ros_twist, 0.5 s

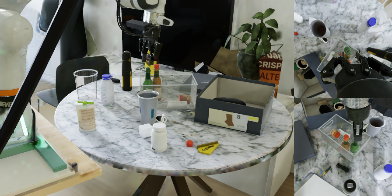R 611 107 202, -16 0 -99, -1 100 1, 52. Camera -216 -1016 596, 55 75 -38, 81 -59 0

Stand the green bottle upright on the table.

twist: {linear: {x: 0.001, y: 0.001, z: -0.072}, angular: {x: 0.00, y: 0.00, z: 0.00}}
gripper: {position: 0.048}
